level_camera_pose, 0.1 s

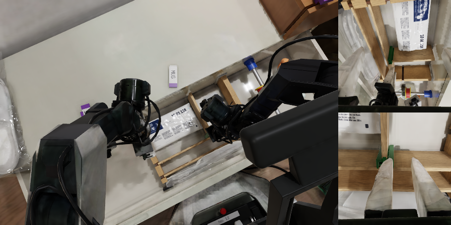R 157 851 115, -8 99 13, 87 0 49, 23. L -61 727 73, 14 99 0, -31 5 95, 98. Camera 762, 0 98 19, 100 0 0
R539713279492599513587500549023 L485682268514599500469505595098

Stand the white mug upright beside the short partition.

R546710282491599514582499557034 L478680267510600500478502598099
